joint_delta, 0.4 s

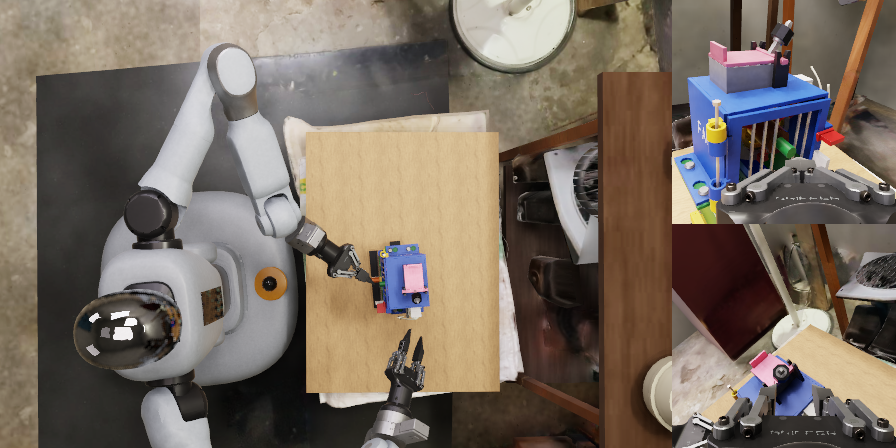R joints 74 27 -109 102 116 -33 -25, 528 -130 378, 37 77 -52, 69 -61 -40, 33. L joints 150 33 -88 -133 -90 -9 -33, 458 -10 224, 69 -63 -36, -63 -77 12, 0. Camera 343 132 1992, 2 1 -100, 99 -12 2

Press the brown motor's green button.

R560493445483488488459501 L500502499503498500501500
